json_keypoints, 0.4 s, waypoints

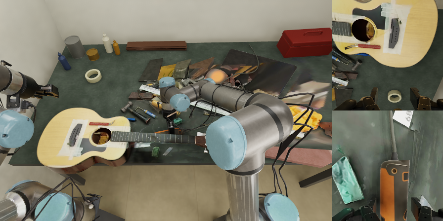R 404 -18 27, -37 -5 -93, -92 -13 37, 61. L 375 453 401, 45 1 -89, -6 100 -2, 58. Camera -81 -16 954, 56 2 -83, 0 -100 -2
{"right": {"points": [448.8, -12.7, 138.0, 441.6, -13.2, 11.5, 367.3, -23.5, 41.6]}, "left": {"points": [320.4, 451.3, 508.4, 372.2, 491.7, 400.7, 377.0, 414.2, 402.0]}}

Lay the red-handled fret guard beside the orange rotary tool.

{"right": {"points": [463.1, -11.0, 175.3, 457.8, -11.3, 48.2, 379.9, -22.1, 79.6]}, "left": {"points": [348.8, 407.7, 465.4, 371.9, 444.7, 350.1, 400.9, 396.4, 354.2]}}
